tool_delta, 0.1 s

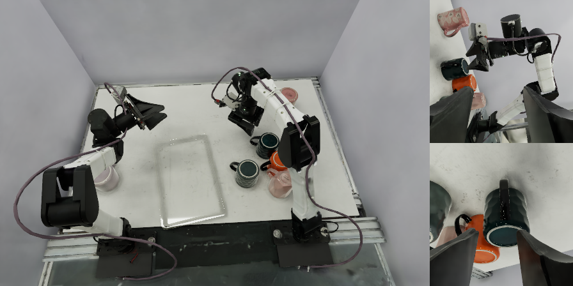R 135 783 527, -3 100 3, 51 -1 86, 43. L -192 641 504, 79 -7 61, 8 -97 -22, 57. Camera 919, -1 86 51, 100 1 0

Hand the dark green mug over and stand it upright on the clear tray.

R499494502502494494499 L494502503496495500499
